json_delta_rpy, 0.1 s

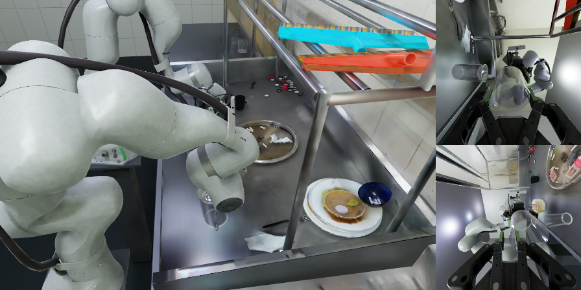R 379 28 305, 1 100 1, 0 1 -100, 30. L 381 100 263, 0 -100 1, 0 1 100, 82. Camera 284 -774 850, 11 79 -61, 99 -13 1

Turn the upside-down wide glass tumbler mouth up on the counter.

{"right": {"grip": 0.31}, "left": {"grip": 0.47}}
